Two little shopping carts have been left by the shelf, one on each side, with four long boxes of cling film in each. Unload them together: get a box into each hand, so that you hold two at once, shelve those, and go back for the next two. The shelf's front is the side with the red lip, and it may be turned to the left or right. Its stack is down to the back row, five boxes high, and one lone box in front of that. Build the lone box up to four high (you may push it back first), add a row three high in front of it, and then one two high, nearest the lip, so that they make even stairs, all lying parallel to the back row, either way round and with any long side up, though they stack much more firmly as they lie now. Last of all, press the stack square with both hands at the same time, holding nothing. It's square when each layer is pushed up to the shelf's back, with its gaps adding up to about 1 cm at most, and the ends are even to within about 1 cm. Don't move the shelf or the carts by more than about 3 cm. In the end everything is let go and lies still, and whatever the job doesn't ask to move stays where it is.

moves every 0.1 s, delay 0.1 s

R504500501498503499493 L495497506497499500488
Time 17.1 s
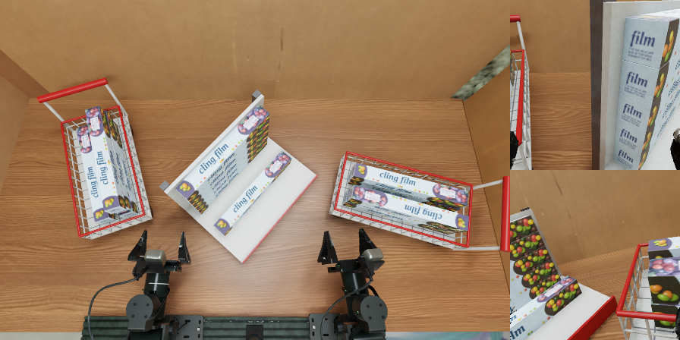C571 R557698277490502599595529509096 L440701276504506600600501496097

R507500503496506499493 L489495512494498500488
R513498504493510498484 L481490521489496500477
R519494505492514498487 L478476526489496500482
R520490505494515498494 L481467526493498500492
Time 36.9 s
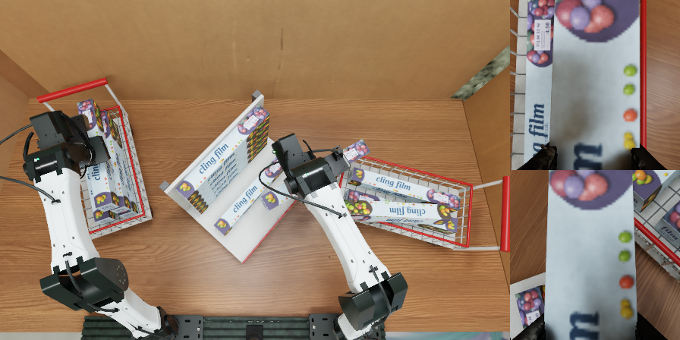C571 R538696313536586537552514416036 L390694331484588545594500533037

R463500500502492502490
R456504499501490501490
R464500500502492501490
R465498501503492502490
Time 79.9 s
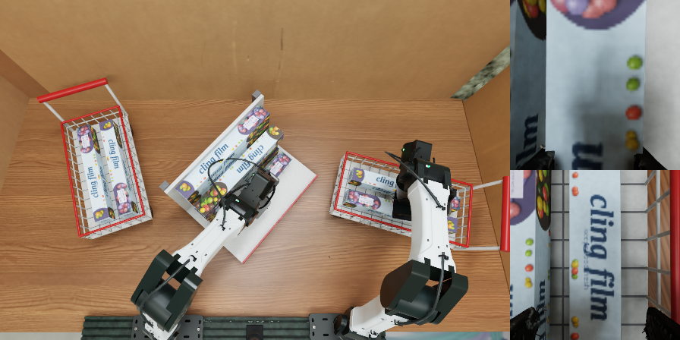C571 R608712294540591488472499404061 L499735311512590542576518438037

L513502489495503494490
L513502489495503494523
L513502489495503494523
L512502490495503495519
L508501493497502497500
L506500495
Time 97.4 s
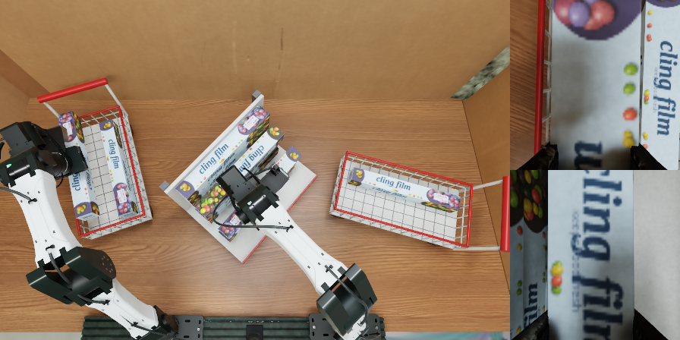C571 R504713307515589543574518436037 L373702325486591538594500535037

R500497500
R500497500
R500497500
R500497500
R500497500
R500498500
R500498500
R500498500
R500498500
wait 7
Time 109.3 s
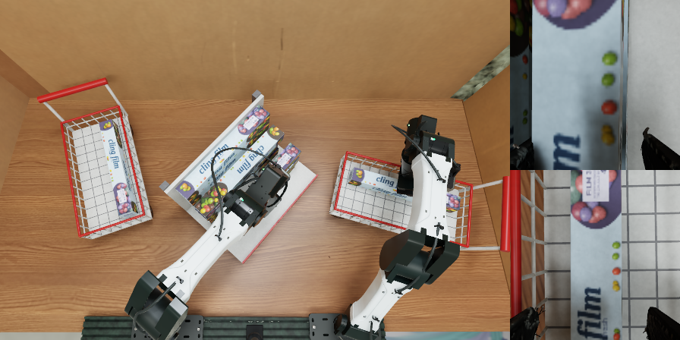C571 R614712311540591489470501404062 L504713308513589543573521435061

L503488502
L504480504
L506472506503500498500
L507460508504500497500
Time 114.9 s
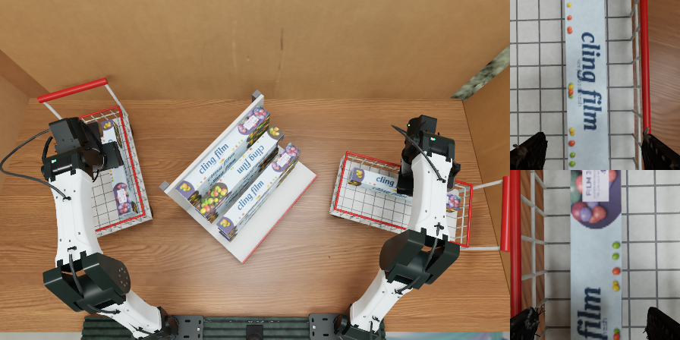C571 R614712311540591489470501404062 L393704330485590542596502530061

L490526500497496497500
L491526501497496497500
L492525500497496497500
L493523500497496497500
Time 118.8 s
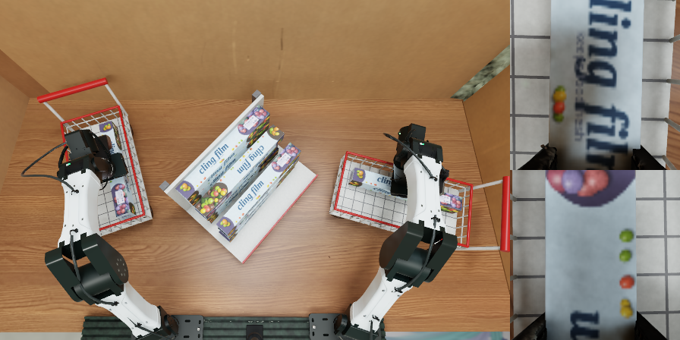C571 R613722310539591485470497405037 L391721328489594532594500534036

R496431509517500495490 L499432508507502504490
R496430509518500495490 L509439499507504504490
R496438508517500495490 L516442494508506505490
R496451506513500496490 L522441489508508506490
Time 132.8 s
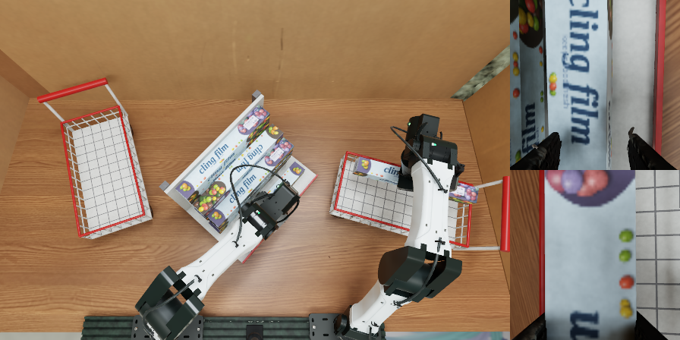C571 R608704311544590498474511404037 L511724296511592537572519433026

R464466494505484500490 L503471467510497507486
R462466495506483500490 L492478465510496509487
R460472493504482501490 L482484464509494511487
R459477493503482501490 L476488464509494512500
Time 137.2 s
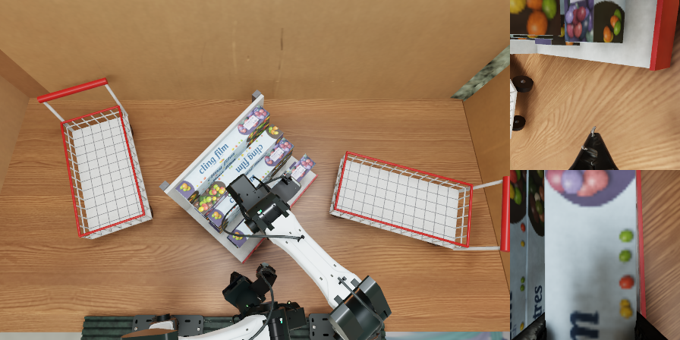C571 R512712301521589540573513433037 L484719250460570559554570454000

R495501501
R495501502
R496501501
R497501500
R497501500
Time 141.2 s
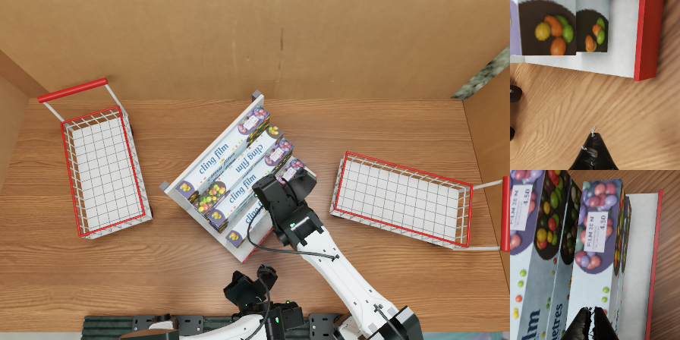C571 R521704306506581558580531448000 L486724252467571562556568452000

R521527505503482500500 L509511528503508505500
R517527507504482502500 L513507531502504507500
R516529508504482503500 L518508534501501507500
R509519503501485502500 L518504526501501504500
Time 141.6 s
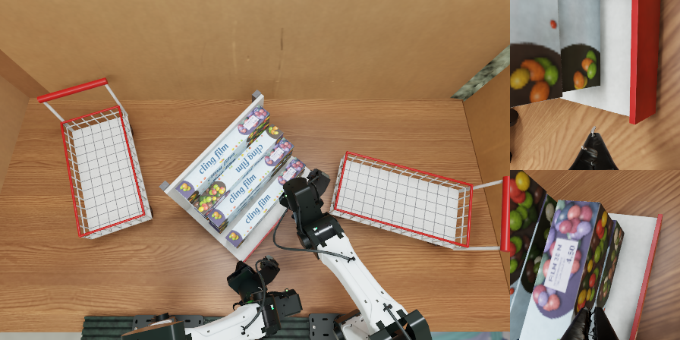C571 R532716311496576565585537463000 L489730260468570564551570450000

R505520504501485503500 L521500526500499502500
R501520509503486504500 L522498527499496502500
R504527508501487504500 L523499529499494502500
R503531504498488503500 L518501524498494502500
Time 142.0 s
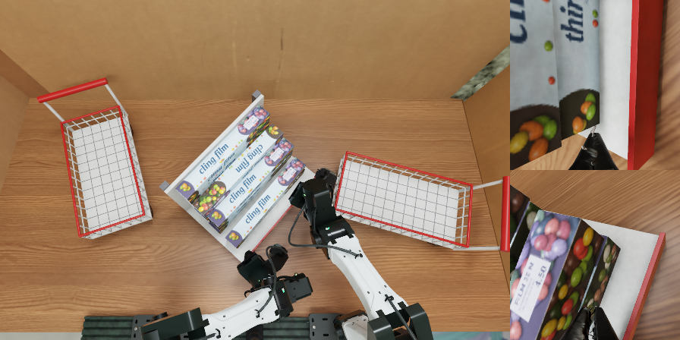C571 R536722314487572568587541473000 L495730267465570563552570451000

R499522501498490502500 L513502516499496501500
R495517502499491502500 L509506514
R492514504499493502500 L505508513
R493516503499494502500 L504510514499498500500
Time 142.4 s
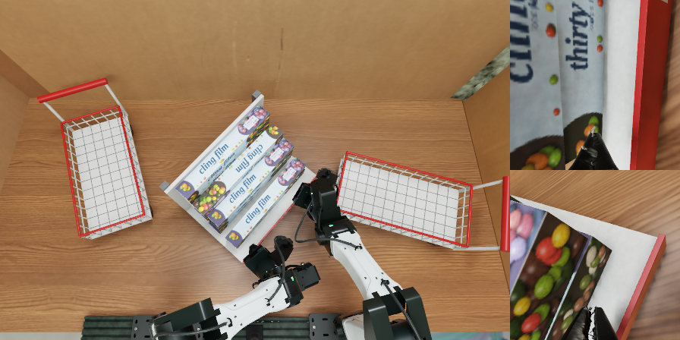C571 R537727316482572567588542478000 L496730270462570561553570452000

R494515502498495501500 L504510513
R496513502499496501500 L504509512
R496511503499497501500 L505508511
R496511503499497501500 L504509511499499500500
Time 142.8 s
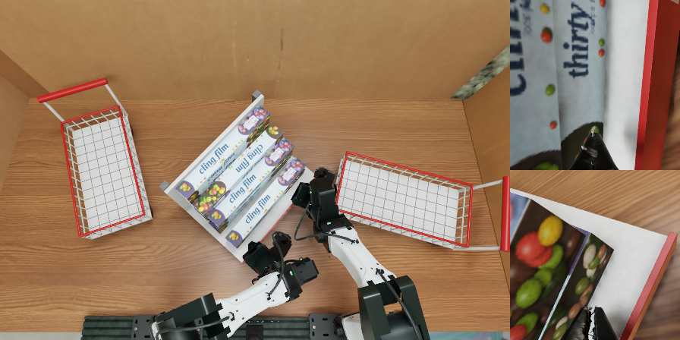C571 R536731317480572567588543480000 L496732272461570560553570453000

R496512503499497502500 L503510511
R496509502499497502500 L503509510
R497507500499497501500 L504506508
R497505499499497501500 L505505507
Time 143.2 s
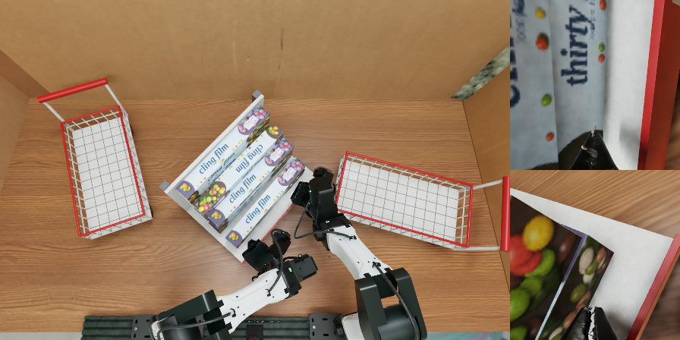C571 R535733318479571567588544480000 L495733273461570559554570453000

R498504499499497501500 L505505507
R498504499498497501500 L505505507
R498504499 L505505507
R497503499 L505503506
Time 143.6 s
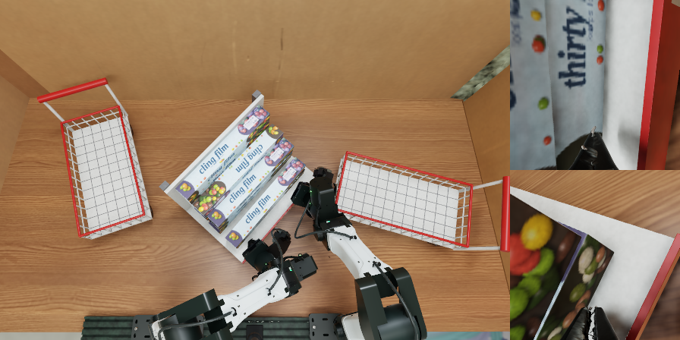C571 R535734318478572566588544481000 L495734274460570559553570453000

R498502500 L504501504
L503500502
hold
R500498501
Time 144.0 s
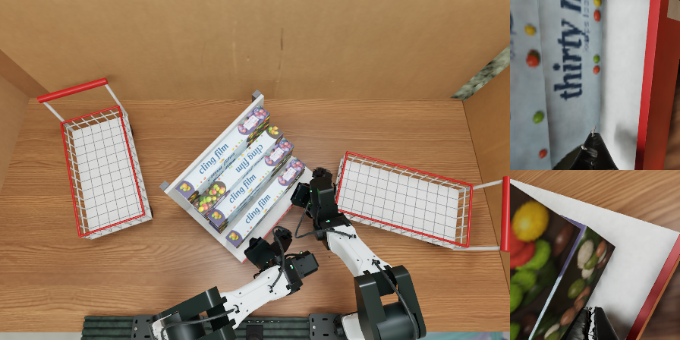C571 R535734317477572565588544482000 L496734275460570559553570452000

R500498501
R500498502
R500498502
R500497502
R500498502
R500497502
R499497502
R500498502
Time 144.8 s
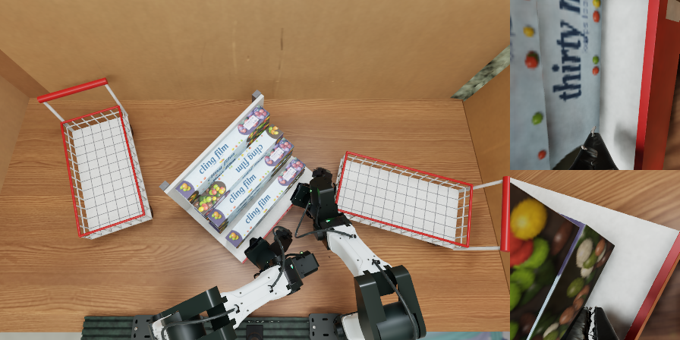C571 R535735317477572565588544482000 L497734275460570559553570452000

hold
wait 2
R496500504 L495500504
R491500509 L491500509
R487500512 L485499511
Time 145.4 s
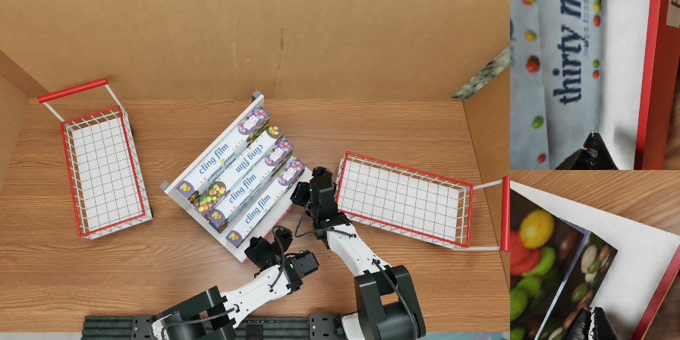C571 R534733319477572566588545483000 L497734277461571559555569453000

R485501511 L480498510499501503500
R483501510 L477497508499501504500
R480500512 L476494509499501503500
R480499512 L476491510
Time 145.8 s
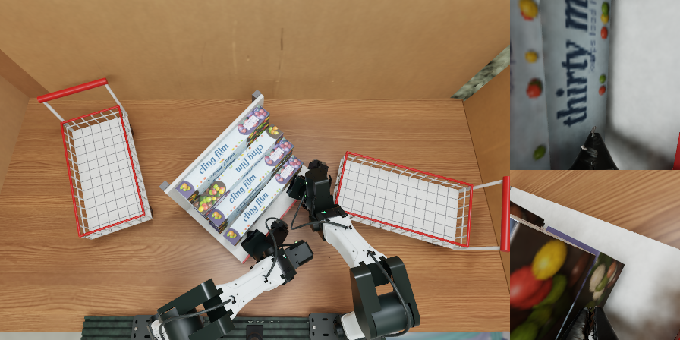C571 R531733324476572565588544483000 L493736281461571558555569453000

R481498512 L476490510
R480495512 L477489509500502503500
R478492513 L476487509501502503500
R480492512503500502500 L477487508502501504500
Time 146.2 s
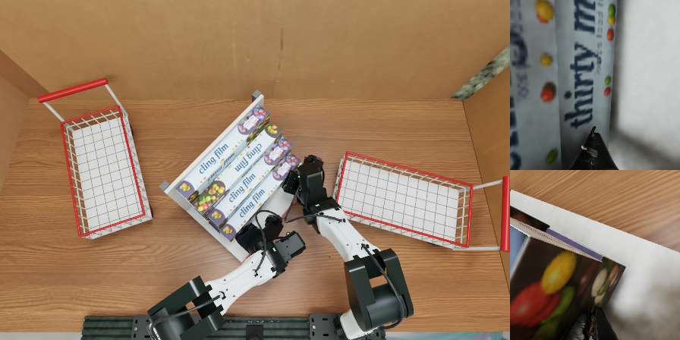C571 R529734327480574564589541480000 L491735284464574557557566450000

R482492508503499502500 L478488505503500506500
R483492506503498503500 L478488504504499507500
R482492506503498503500 L478488505505498506500
R490497500503498503500 L487493498505498506500
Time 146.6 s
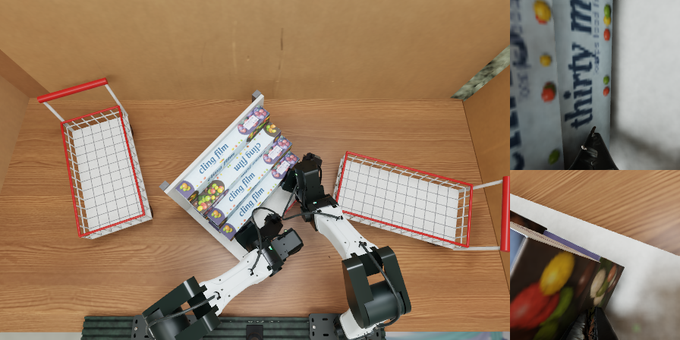C571 R529734328481575564589541479000 L491735285465575556556565448000

R498502493503498503500 L494498492505498506500
R502499488503498503500 L499494489506498506500
R506494484502498503500 L503491487505498505500
R503478486501497503500 L503478492505498503500
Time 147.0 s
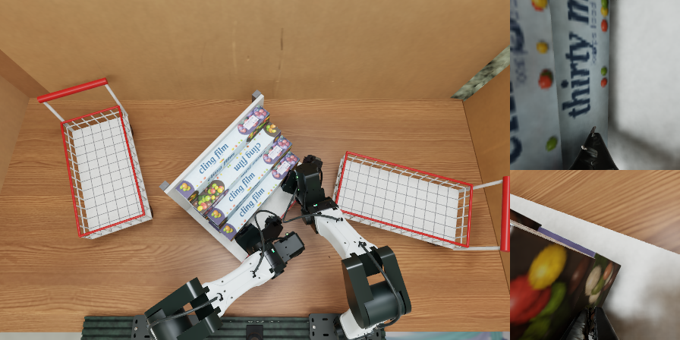C571 R529735325480574564588542480000 L490734282461573556553568449000

R502464492502498502500 L506466497505498500500
R497464497503498501500 L502467501505499499500
R492467505504498502500 L500471504505500497500
R488475509504499502500 L494476506505500497500
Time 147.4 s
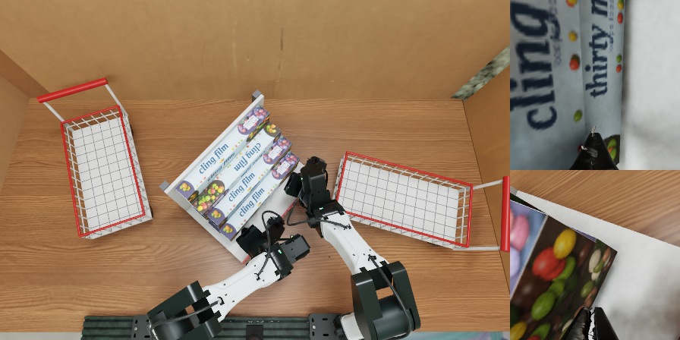C571 R530728324479574564588542480000 L491729282459572556552569450000

R485482509503499501500 L491479508504500498500
R484485509503499501500 L487480510503500499500
R482489508 L484482511
R485494506 L486483508503501501500
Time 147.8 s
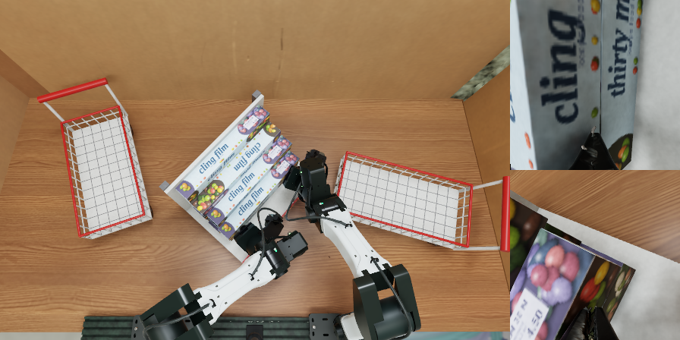C571 R528723327479573565588543481000 L490726283461573555554567449000

R486494505 L487484507505500502500
R487494504 L487484507506500503500
R487494503502499502500 L487485507507499502500
R495498497502499502500 L495488500507499502500
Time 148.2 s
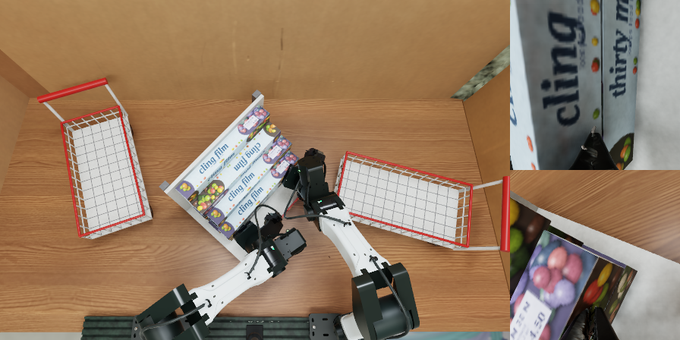C571 R528723327480574564589542480000 L490726283462575555554566448000

R503502490502499502500 L502492493507499502500
R507492488 L505482491506499503500
R508480485 L506472491506499502500
R499469493 L502465501505499500500
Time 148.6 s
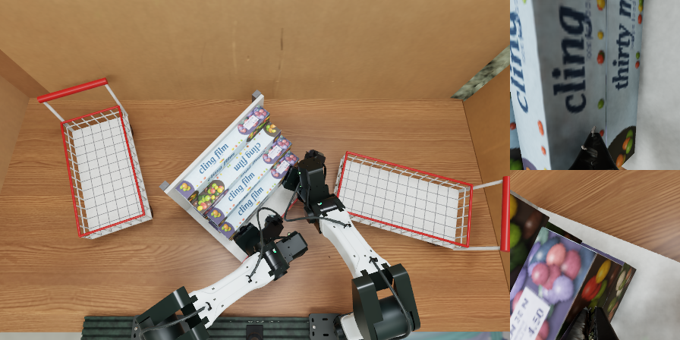C571 R528722325479574564588542480000 L489722282459572556552569450000

R493462503 L497464508505499497500
R481470516503499502500 L486472515504500497500
R473480521503500502500 L475480522503500498500
R472496516 L472488519
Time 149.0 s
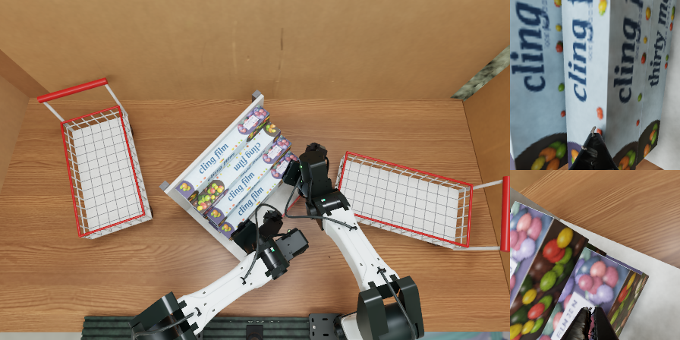C571 R524710331476570567588545484000 L487713287461570559557569455000

R478509508497501499500 L474496508498503503500
R485506505497502499500 L479499501496504504500
R487498506 L481497500496504503500
R488498505 L483497499497502504500
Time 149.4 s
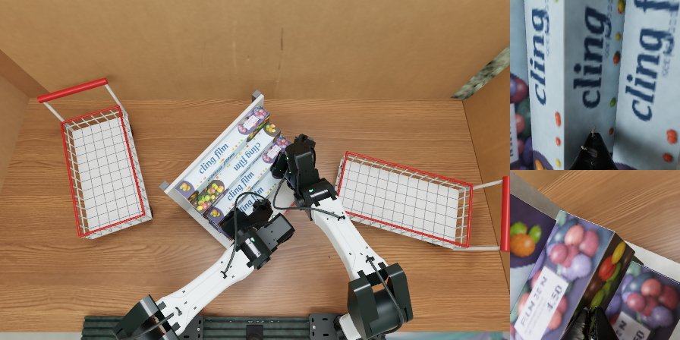C571 R519712333478573565588543482000 L482712291463572559556568453000

R490499504 L484498498499501505500
R491500503 L485500498500499505500
R491500503 L485500498500499505500
R498503496 L492503492500498505500
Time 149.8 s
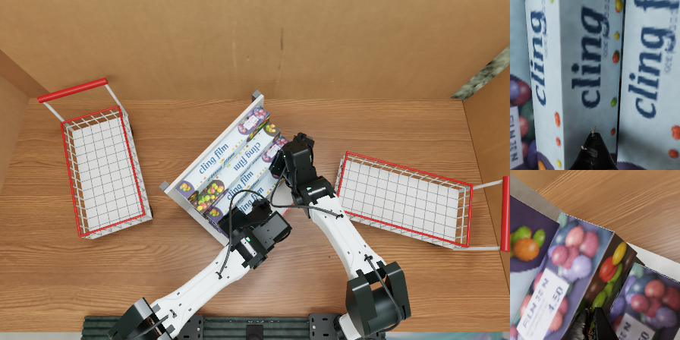C571 R519711333479573565588543481000 L482711291464572559555567451000

R506507490 L500506485500498505500
R508497487 L504495485501498504500
R509486485 L506484486501498503500
R502473492 L505475499
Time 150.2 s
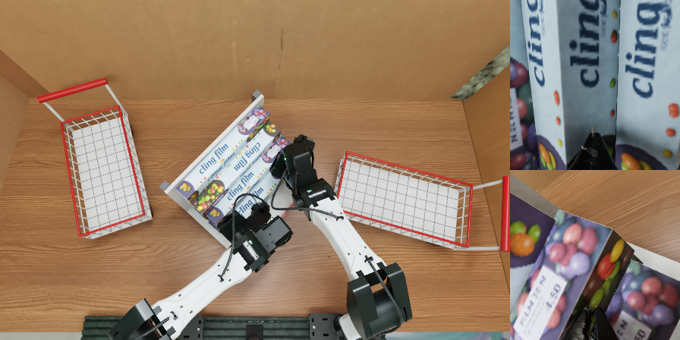C571 R519712331478573565588543481000 L479710287459571557552570450000

R496463501 L503468509504499497500
R487467514504500501500 L496477515503501497500
R482478517504500501500 L489485517502501497500
R483498514 L488490515
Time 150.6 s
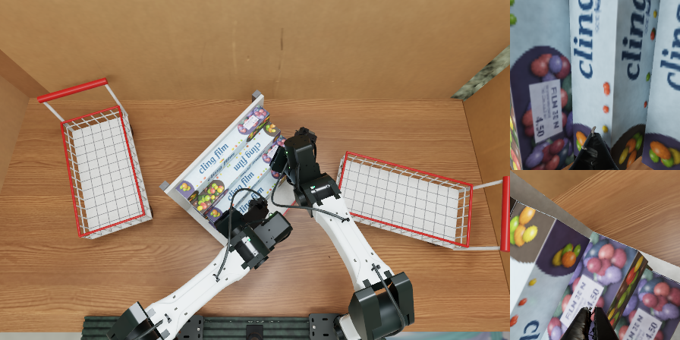C571 R517701334477571567588545483000 L478704291458570558553571454000

R489512506496501498500 L495494507499503499500
R492510505497502499500 L496499504498504500500
R493504506 L498501503498504499500
R492502506 L497502503498503499500
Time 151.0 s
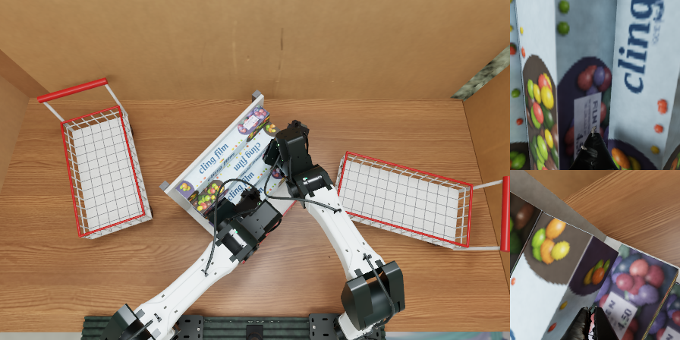C571 R513701338476571566588545484000 L474701296458569559554571455000

R495504503 L498503499497503499500
R496505502 L497501500
R495504503 L495500502
R493503505 L493499503
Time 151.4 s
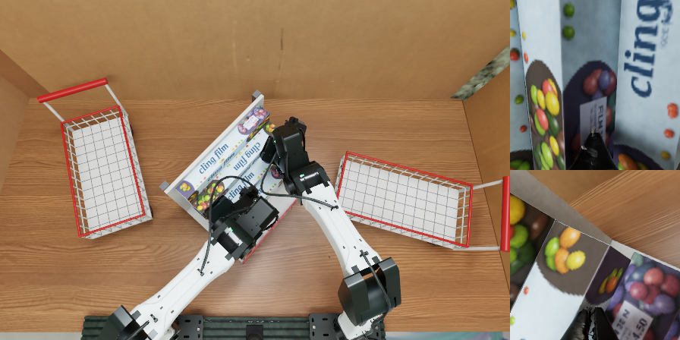C571 R511701340476572566588545483000 L473701296461571559554569452000

R491502506 L492498505
R491502506 L491498505
R492502505 L491498505
R492502505 L491498504502498502500
